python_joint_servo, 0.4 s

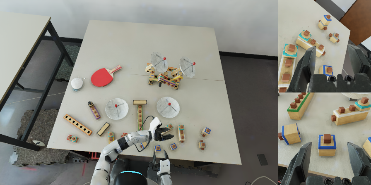R joints 40 -14 12 -30 6 -1 4, 206 -137 47, 95 18 -26, 18 -98 -1, 56. L joints -61 9 -55 24 -83 24 -6, 302 -185 142, 23 -95 -22, -77 -32 56, 51. Camera 65 -12 1050, 47 2 -88, 6 -100 1
right.servo_j([0.700, -0.253, 0.213, -0.523, 0.105, -0.017, 0.068])
right.gripper.move(0.056)
left.servo_j([-1.072, 0.155, -0.958, 0.411, -1.440, 0.413, -0.104])
left.gripper.move(0.051)

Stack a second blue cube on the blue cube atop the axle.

right.servo_j([0.677, -0.240, 0.222, -0.497, 0.098, -0.018, 0.065])
right.gripper.move(0.057)
